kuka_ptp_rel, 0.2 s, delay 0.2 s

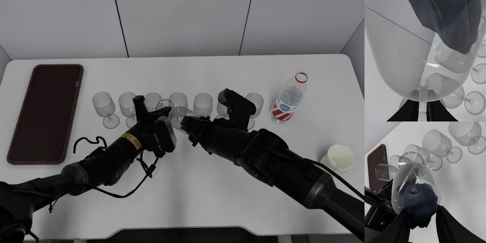R joints 46 84 -65 -9 33 74, 298 -26 261, 55 44 -71, -19 -76 -62, 24. L joints -36 97 -43 0 -31 59, 381 41 190, 77 -54 -33, -54 -27 -80, 7. Camera -4 1 866, 47 0 -88, 0 -100 0

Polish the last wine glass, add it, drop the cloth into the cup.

R: PTP_REL {A1 -0.57, A2 0.07, A3 -0.20, A4 0.36, A5 -0.09, A6 -25.46}
R: GRIP(0.0)
L: PTP_REL {A1 0.01, A2 0.00, A3 0.00, A4 0.01, A5 -0.07, A6 0.01}
L: GRIP(0.0)
